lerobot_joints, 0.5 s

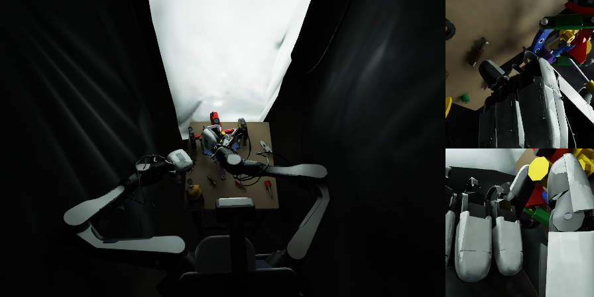R joints -11 -90 59 -83 -37 -49, 526 34 170, 41 -15 -90, -54 -84 -11, 15, tips 49 88 59, 51 48 65, 27 74 -2, 39 71 -18, 48 69 -36. L joints 32 -31 46 71 -22 -2, 360 201 101, -25 -36 -90, 78 -62 4, 37, tips 32 -111 65, 36 -39 73, 25 -74 9, 40 -72 -4, 57 -69 -15. Camera -100 38 1163, 49 -1 -87, 1 -100 1
{"right_j1.pos": -11.2, "right_j2.pos": -89.7, "right_j3.pos": 59.3, "right_j4.pos": -82.8, "right_j5.pos": -37.4, "right_j6.pos": -49.4, "right_grip.pos": 16, "right_thumb_x.pos": 48.7, "right_thumb_y.pos": 88.2, "right_thumb_z.pos": 58.8, "right_index_x.pos": 50.9, "right_index_y.pos": 47.8, "right_index_z.pos": 64.5, "right_middle_x.pos": 27.2, "right_middle_y.pos": 73.7, "right_middle_z.pos": -2.4, "right_ring_x.pos": 39.0, "right_ring_y.pos": 71.2, "right_ring_z.pos": -18.0, "right_little_x.pos": 47.9, "right_little_y.pos": 68.8, "right_little_z.pos": -36.1, "left_j1.pos": 32.5, "left_j2.pos": -31.1, "left_j3.pos": 46.4, "left_j4.pos": 71.0, "left_j5.pos": -21.8, "left_j6.pos": -1.8, "left_grip.pos": 37, "left_thumb_x.pos": 32.1, "left_thumb_y.pos": -110.5, "left_thumb_z.pos": 65.2, "left_index_x.pos": 35.9, "left_index_y.pos": -39.4, "left_index_z.pos": 72.7, "left_middle_x.pos": 25.2, "left_middle_y.pos": -74.0, "left_middle_z.pos": 8.7, "left_ring_x.pos": 40.4, "left_ring_y.pos": -72.3, "left_ring_z.pos": -4.4, "left_little_x.pos": 57.0, "left_little_y.pos": -69.2, "left_little_z.pos": -15.4}

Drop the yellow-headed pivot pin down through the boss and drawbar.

{"right_j1.pos": -14.1, "right_j2.pos": -96.3, "right_j3.pos": 67.2, "right_j4.pos": -86.2, "right_j5.pos": -38.8, "right_j6.pos": -54.0, "right_grip.pos": 0, "right_thumb_x.pos": 48.7, "right_thumb_y.pos": 88.3, "right_thumb_z.pos": 58.8, "right_index_x.pos": 50.9, "right_index_y.pos": 47.7, "right_index_z.pos": 64.6, "right_middle_x.pos": 27.2, "right_middle_y.pos": 73.7, "right_middle_z.pos": -2.4, "right_ring_x.pos": 39.1, "right_ring_y.pos": 71.2, "right_ring_z.pos": -17.9, "right_little_x.pos": 47.8, "right_little_y.pos": 68.7, "right_little_z.pos": -36.2, "left_j1.pos": 32.5, "left_j2.pos": -31.1, "left_j3.pos": 46.4, "left_j4.pos": 71.0, "left_j5.pos": -21.8, "left_j6.pos": -1.8, "left_grip.pos": 43, "left_thumb_x.pos": 32.1, "left_thumb_y.pos": -110.4, "left_thumb_z.pos": 65.1, "left_index_x.pos": 35.9, "left_index_y.pos": -40.2, "left_index_z.pos": 72.5, "left_middle_x.pos": 25.2, "left_middle_y.pos": -74.0, "left_middle_z.pos": 8.7, "left_ring_x.pos": 40.5, "left_ring_y.pos": -72.3, "left_ring_z.pos": -4.4, "left_little_x.pos": 57.0, "left_little_y.pos": -69.2, "left_little_z.pos": -15.4}
